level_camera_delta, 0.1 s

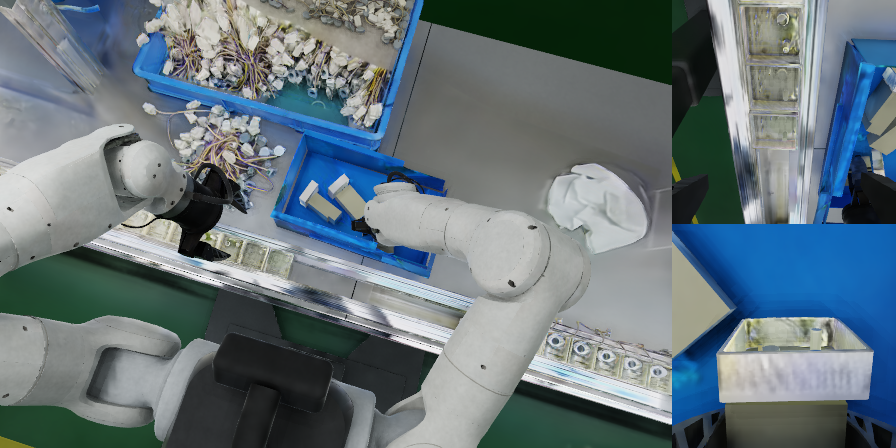R 111 1083 259, 0 99 12, 100 0 3, 42. L -172 841 202, 39 91 -12, 29 0 96, 79. Camera 1114, 1 97 25, 100 -1 0

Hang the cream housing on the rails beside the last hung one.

R502491503500500500487 L500500500500500500501
